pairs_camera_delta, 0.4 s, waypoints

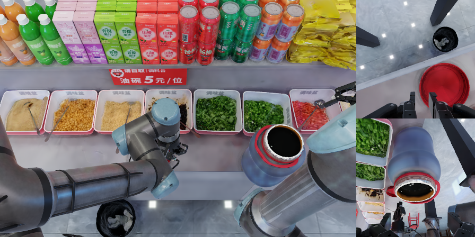R 446 3 833, -75 44 49, 21 87 -45, 88. L -33 121 1035, 0 46 89, -94 -30 15, 24. Camera 1117, 0 -46 -89

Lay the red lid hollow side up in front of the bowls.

R: position x=+0 y=+0 z=+0 rotation rx=+0.0 ry=+0.1 rz=-0.1 grip=-1 | L: position x=+1 y=-1 z=-4 rotation rx=+0.1 ry=+0.0 rz=+0.0
